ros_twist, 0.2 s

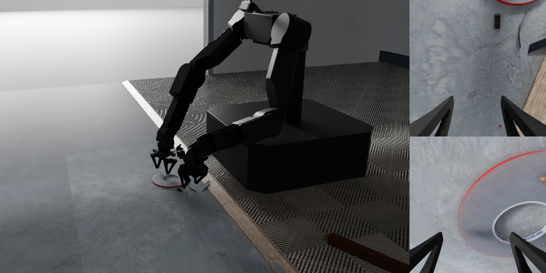R 446 -149 31, 13 5 -99, -34 94 0, 86. L 414 175 100, 10 -30 -95, -94 -33 0, 59. Camera 900 1687 883, -32 -88 -34, -94 34 0

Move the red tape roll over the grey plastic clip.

right_twist: {linear: {x: -0.008, y: -0.003, z: -0.036}, angular: {x: 0.00, y: 0.00, z: 0.00}}
right_gripper: {position: 0.087}
left_twist: {linear: {x: 0.000, y: 0.000, z: 0.000}, angular: {x: 0.00, y: 0.00, z: 0.00}}
left_gripper: {position: 0.060}
